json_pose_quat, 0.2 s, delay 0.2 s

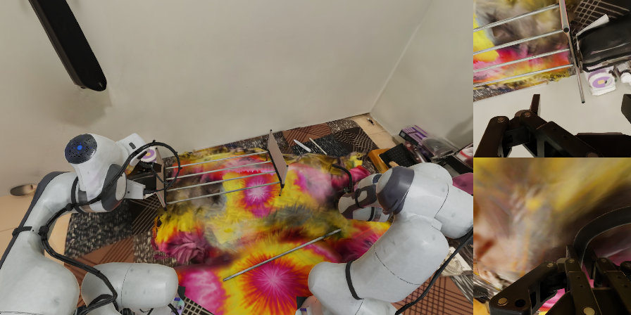R 519 -532 38, 38 -13 -92, 25 97 -3, 14. L 353 364 391, 48 1 -88, 0 100 1, 88. Camera -117 6 1064, 63 4 -77, 7 -100 0
{"right": {"position": [0.519, -0.532, 0.038], "rotation": [0.202, 0.122, 0.971, -0.040], "gripper": 0.014}, "left": {"position": [0.353, 0.364, 0.391], "rotation": [0.249, 0.000, 0.968, 0.003], "gripper": 0.088}}

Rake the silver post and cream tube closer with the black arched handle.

{"right": {"position": [0.529, -0.532, 0.025], "rotation": [0.204, 0.115, 0.971, -0.044], "gripper": 0.040}}
